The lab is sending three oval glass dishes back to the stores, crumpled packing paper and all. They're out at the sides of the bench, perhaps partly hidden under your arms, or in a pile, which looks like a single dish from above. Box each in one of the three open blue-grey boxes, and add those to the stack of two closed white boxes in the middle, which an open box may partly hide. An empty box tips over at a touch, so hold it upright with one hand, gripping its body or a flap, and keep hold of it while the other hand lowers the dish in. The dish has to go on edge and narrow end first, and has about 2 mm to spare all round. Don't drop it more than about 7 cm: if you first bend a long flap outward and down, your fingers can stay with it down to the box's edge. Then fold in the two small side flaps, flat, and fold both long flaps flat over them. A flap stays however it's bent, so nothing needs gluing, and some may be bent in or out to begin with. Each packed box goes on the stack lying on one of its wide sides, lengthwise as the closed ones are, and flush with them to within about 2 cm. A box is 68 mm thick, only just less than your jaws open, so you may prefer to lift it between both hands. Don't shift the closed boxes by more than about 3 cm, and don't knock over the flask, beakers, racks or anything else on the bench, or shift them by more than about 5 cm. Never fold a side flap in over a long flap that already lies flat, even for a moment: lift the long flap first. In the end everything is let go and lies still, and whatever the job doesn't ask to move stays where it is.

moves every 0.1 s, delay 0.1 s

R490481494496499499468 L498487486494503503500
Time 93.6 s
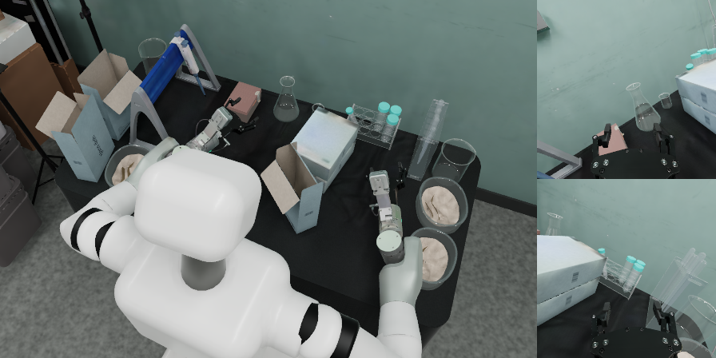C557 R586785446509509599592461495070e570761302 L488779495567504574568538437070e392761386

R479463488492498499468 L496473473487506506500
R473449486492496498479 L494461467487507507500
R473449485492496498495 L494461466487507508500
R474450485492496498500 L494463465486508508500
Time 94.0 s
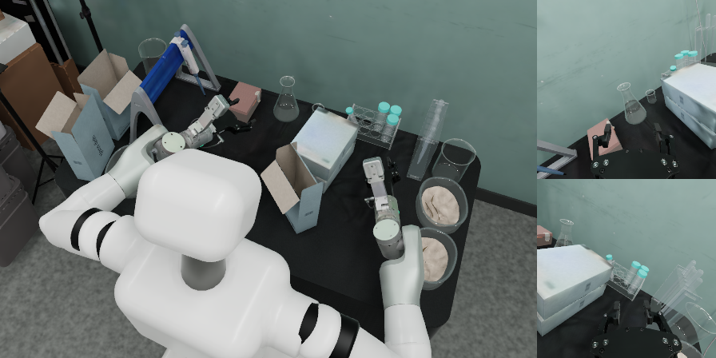C557 R577769441506523597592460504039e575757298 L486769483571526565558528424070e382753386

R474449486492496498500 L494461467487508507500
R475448486493497497500 L494462468488507507500
R475447487493497497500 L494461469488507508500
R471454486492496498500 L494460469487507507500
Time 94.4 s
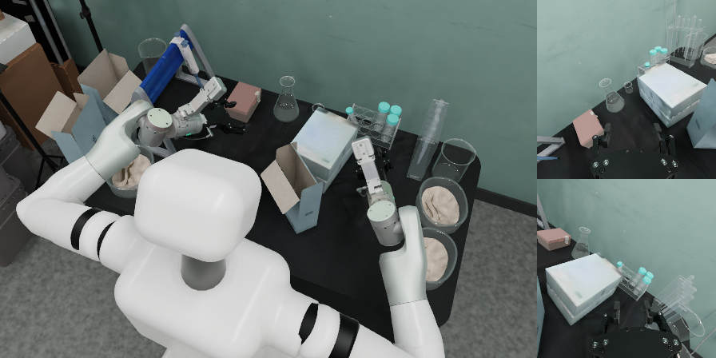C557 R567752434503537593591460514039e580752300 L483756468574548548547515413070e375742389

R470458485492496497500 L494459470488506507500
R470471485491496497500 L495463474489506506500
R469481486492495498500 L496465477491506505500e498470518
R473488489493496499500e524464513 L496472483493504504500e497470515
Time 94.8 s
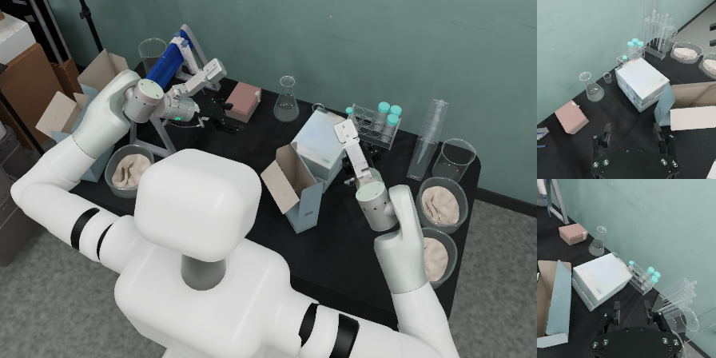C557 R554741428498550587589461525039e586745308 L482742455573561530537501407070e374734395

R475496487492497497500e532446509 L496486494497501503500
R477502484490497495500e529441510 L499495501
R476503483490497495500e520449514 Le494486500
R488498491495499496500 Le492482498
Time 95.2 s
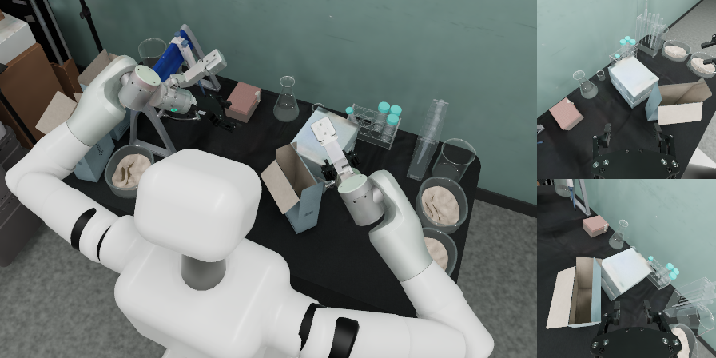C557 R542743421495562578586463535039e594729314 L481739453572564527536499407070e373727398

R490497495497498497500 L497501502
R487503493495498498500e504482510 L498501501
R486502493496498498500
R489499495498498498500 Le492481498
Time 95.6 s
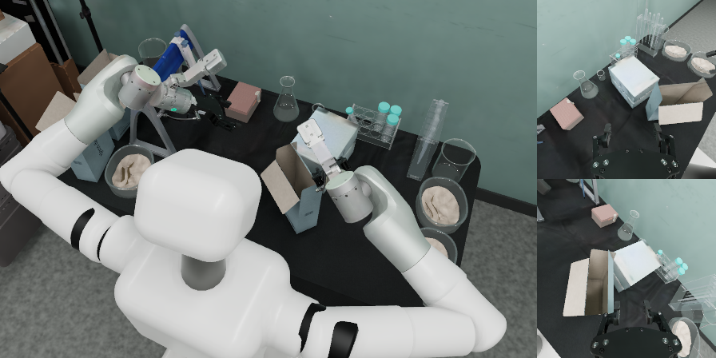C557 R538744418495567574585464539039e596722318 L481739453572564527536499407070e372723398

R490501496497498499500 Le492478498
R492502497e503484506 L497500502
R493500498498499499500e503482505
R496500497
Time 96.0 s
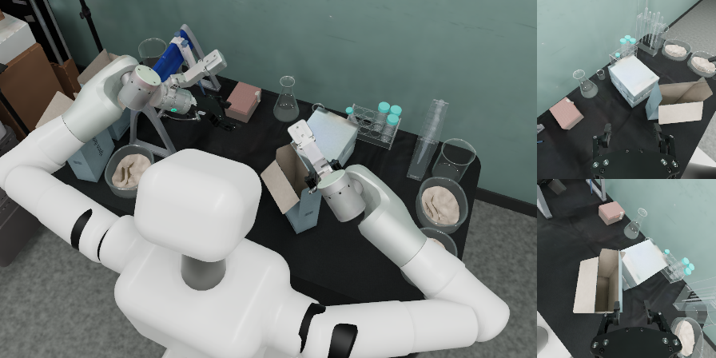C557 R534745416494570571584465542039e596718320 L481739454571565528536500407070e370720397

R496499498499500499500 Le495485498
R493501497498499500500 Le495484498
R494500498e501486503 L498501502
R498500500e502487500
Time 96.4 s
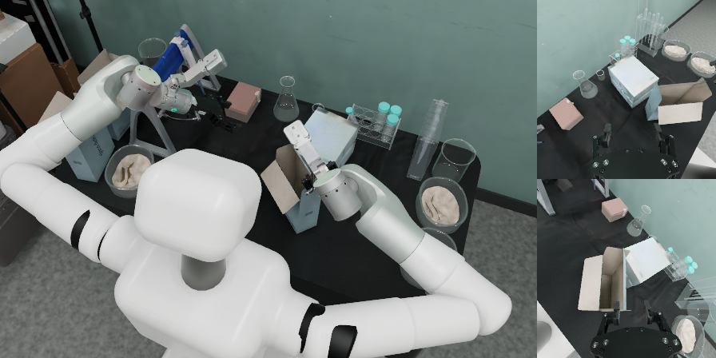C557 R532746416493572569584466543039e596715322 L481739454571564528536500407070e369717397

R502499500
hold
hold
hold
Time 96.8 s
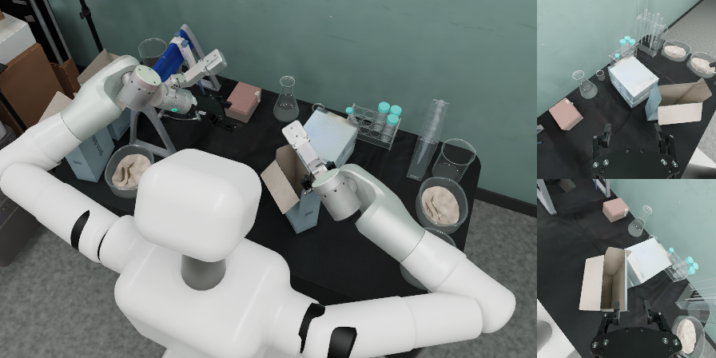C557 R532746416494572570583465543039e597713322 L481739454572564527536500407070e369717397

hold
hold
hold
R497509502498503495492
R493518504496506489492
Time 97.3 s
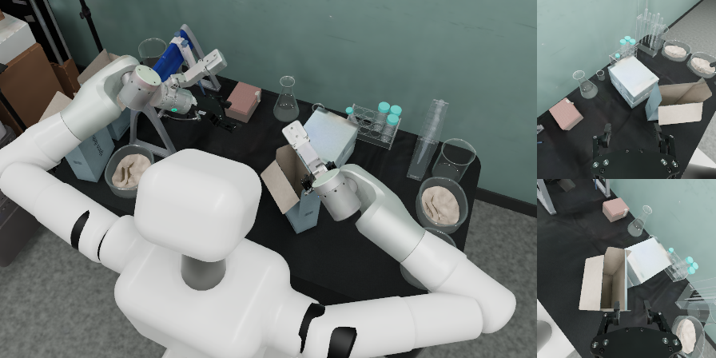C557 R534747416499572569584463540036e596711324 L481739454572564527536500407070e369717397

R489512503497502493495e493481529
R492508507499499497500e497483514
R501508511
R499512509
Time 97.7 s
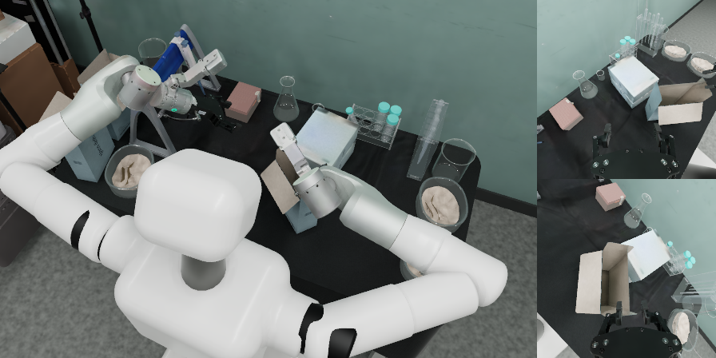C557 R531752418505574567582458539031e594707332 L481739454572564527536500407070e369717397

R498508504e498488505
R498507503e499483505
R502503507
R501504507
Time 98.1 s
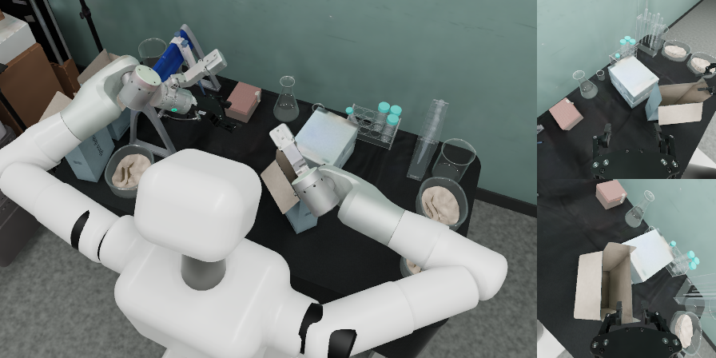C557 R531755420505574567582459540031e594705334 L481739454572564527536500407070e369717397

R499506505
R499507504e498491505
R499508504e498489505
R501503505
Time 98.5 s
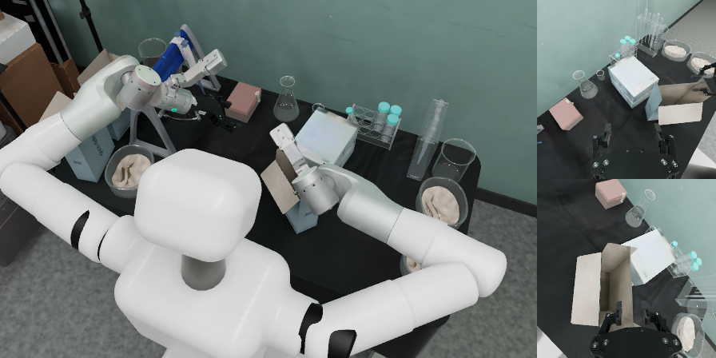C557 R531757422505574567582459540031e593703335 L481739454572564527536500407070e369717397

R499501503500500499468
R499500501500500499468
R499500500500500500480
hold
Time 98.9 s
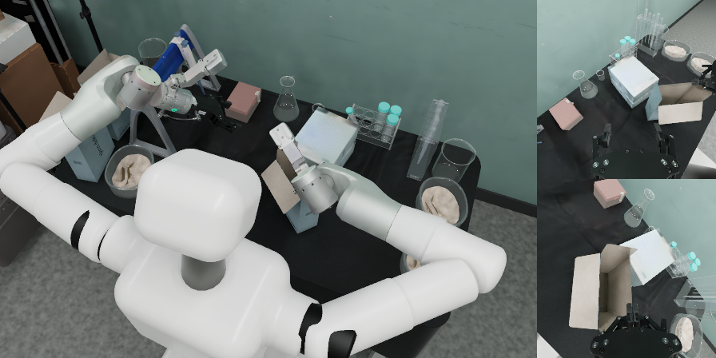C557 R531758423506574567582458540001e593702335 L481739454572564527536500407070e369716397

hold
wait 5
Le496485498
Le493471496
L497499502e494467496
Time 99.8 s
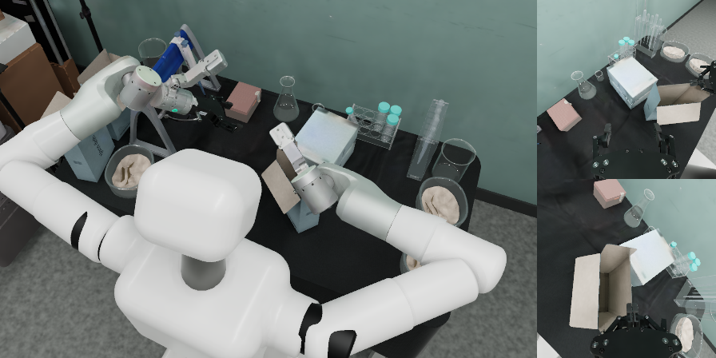C557 R531758423506574567582458540001e593702335 L481740453572564527536499407070e369712397

L498498502e496470496
L498494503e496470494
L497492504501498497500e495468491
L496492504501498497500e495472492
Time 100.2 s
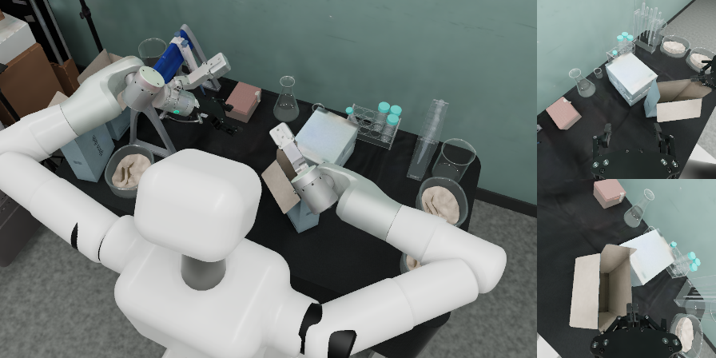C557 R531758423506574567582458540001e593702335 L482740453571566526535500406070e368705397

L497494504e496476493
L496494504e496478493
L496494504500498498500e496480493
L496496503
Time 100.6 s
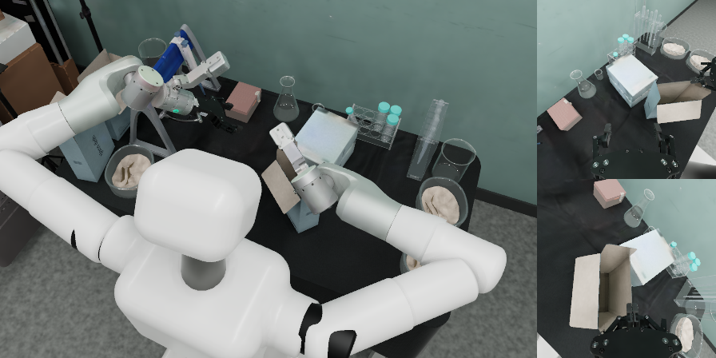C557 R531758423506574567582458540001e593702335 L482740453571565526535500406070e368703396

L497497503
L499499501e499490497
Le499491497
L499499501
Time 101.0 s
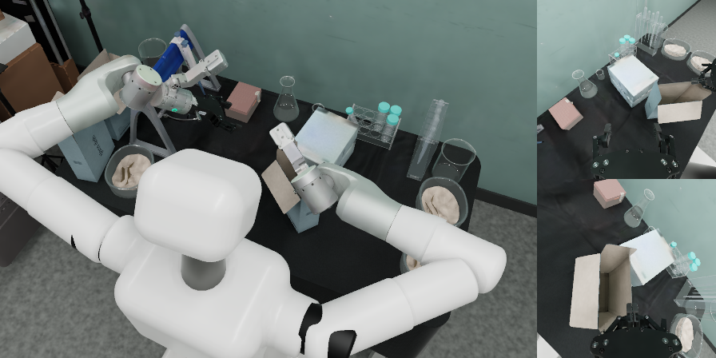C557 R531758423506574567582458540001e593702335 L481739453571565527536500407070e367701395

hold
hold
hold
hold
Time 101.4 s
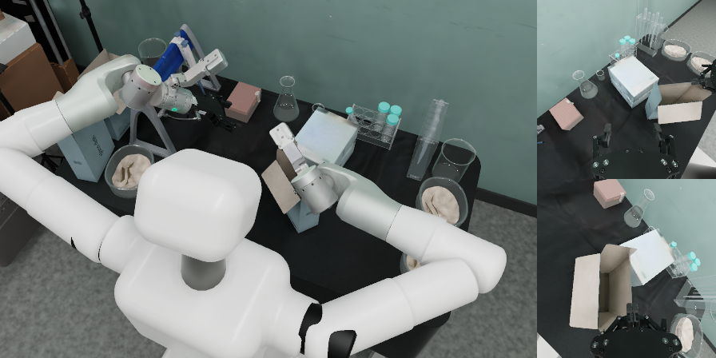C557 R531758423506574567582458540001e593702335 L481739454571565527536500407070e367700395

hold
hold
hold
R501491500499500502500
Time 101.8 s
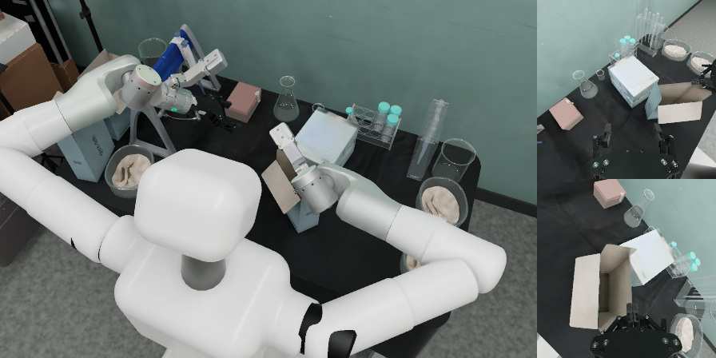C557 R531758423506574567582458540001e593702335 L481739454571565527536500407070e367699395

R503482499499501503500
R511484498497503509500
R517490498495505515500
R522495497494507517500e509496469
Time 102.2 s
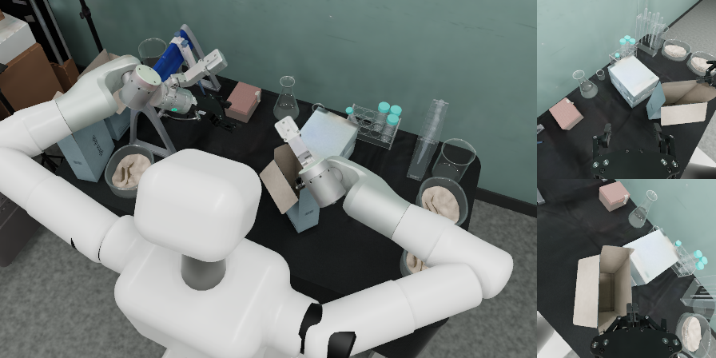C557 R532753421496578562587473540001e595700330 L481739454571565527536500407070e367699395

R521497496494507517500e508495471
R522496497494507516500
R522496497494507516500
R520497496495506517500
